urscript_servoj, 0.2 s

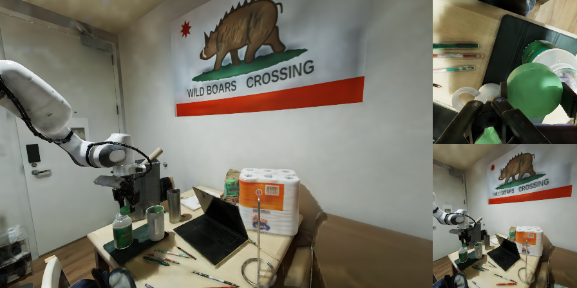R joints -17 11 36 -126 -8 135 2, 517 175 211, -1 1 -100, -36 93 2, 60. Camera 233 -629 599, 74 66 -12, 66 -75 -2
servoj([-0.2933, 0.1875, 0.6213, -2.2034, -0.1398, 2.3597, 0.0284])
rq_move(84)

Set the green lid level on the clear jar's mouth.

servoj([-0.2155, 0.2252, 0.6231, -2.1659, -0.1856, 2.3457, 0.1616])
rq_move(199)
